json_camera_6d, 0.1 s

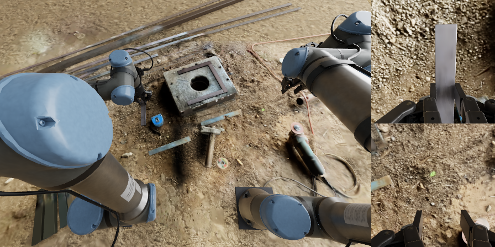R 457 -142 687, 1 37 93, 100 3 -2, 49. L -232 -113 846, 2 39 92, 99 -11 3, 25. Camera 820, -1 -37 -93
{"right": {"position": [0.457, -0.142, 0.687], "rotation": [0.039, -0.927, 0.374, 0.999, 0.032, -0.025], "gripper": 0.049}, "left": {"position": [-0.232, -0.113, 0.846], "rotation": [-0.112, -0.913, 0.393, 0.994, -0.110, 0.029], "gripper": 0.025}}

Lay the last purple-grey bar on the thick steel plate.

{"right": {"position": [0.457, -0.142, 0.687], "rotation": [0.040, -0.927, 0.372, 0.999, 0.033, -0.025], "gripper": 0.049}, "left": {"position": [-0.164, -0.182, 0.859], "rotation": [-0.223, -0.898, 0.379, 0.975, -0.209, 0.078], "gripper": 0.000}}
